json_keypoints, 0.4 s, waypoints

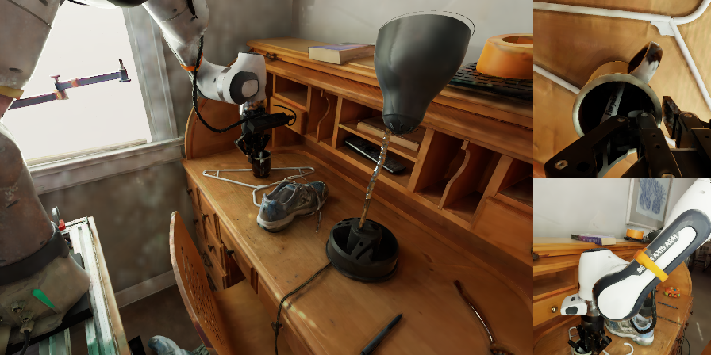R 608 220 76, 0 0 -100, -100 -1 0, 12. Camera 152 -532 547, 48 70 -53, 83 -56 0
{"arm": {"points": [607.3, 219.7, 196.0, 623.5, 220.1, 76.0, 591.6, 219.7, 75.9]}}

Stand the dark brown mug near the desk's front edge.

{"arm": {"points": [606.4, 220.6, 213.0, 616.1, 220.5, 93.0, 596.1, 220.3, 93.1]}}
